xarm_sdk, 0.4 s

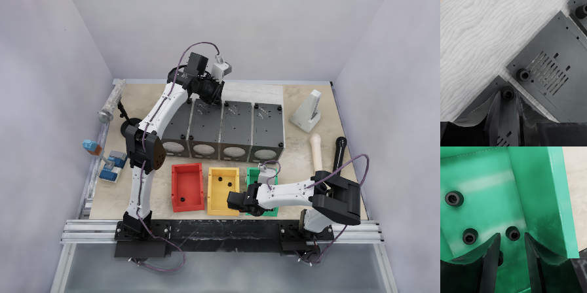R 122 -168 27, 55 -38 -75, -29 -92 25, 31. L 475 24 204, 37 -62 -69, -76 -63 17, 16. Camera -143 22 970, 47 -1 -88, 0 -100 1
right.set_servo_cartesian([121.6, -168.1, 26.9, 161.5, -37.9, -5.9])
right.set_gripper_position(305)
left.set_servo_cartesian([474.8, 24.4, 204.4, 166.5, -44.6, -40.5])
left.set_gripper_position(161)

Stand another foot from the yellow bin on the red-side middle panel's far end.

right.set_servo_cartesian([121.2, -168.9, 29.1, 161.5, -38.0, -5.9])
right.set_gripper_position(111)
left.set_servo_cartesian([474.8, 24.6, 206.7, 166.5, -44.6, -40.5])
left.set_gripper_position(325)
